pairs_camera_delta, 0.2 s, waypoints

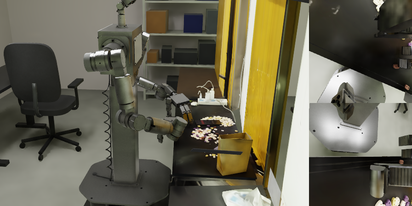R 76 190 1946, -21 86 47, -57 28 -77, 124, tips -60 -28 152, -100 -166 147, -80 -193 141, -6 -90 64. L 158 101 2153, -16 93 34, 76 34 -55, 123, tips -62 50 146, -91 186 128, -72 217 120, -11 105 31. Base. Camera 856, 0 -94 -34

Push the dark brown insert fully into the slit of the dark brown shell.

R: position x=+4 y=+0 z=+1 rotation rx=+0.2 ry=+0.0 rz=+0.0 grip=+1 thumb thumb_x=+0 thumb_y=+0 thumb_z=+0 index index_x=+0 index_y=-1 index_z=+0 middle middle_x=+0 middle_y=+0 middle_z=+0 ring ring_x=+0 ring_y=+0 ring_z=+0 | L: position x=+0 y=+2 z=+0 rotation rx=-0.3 ry=+0.1 rz=+0.0 grip=+1 thumb thumb_x=+0 thumb_y=+0 thumb_z=+0 index index_x=+0 index_y=+0 index_z=+0 middle middle_x=+0 middle_y=+1 middle_z=+0 | base forward=+0 left=+0 turn_left=+0.0
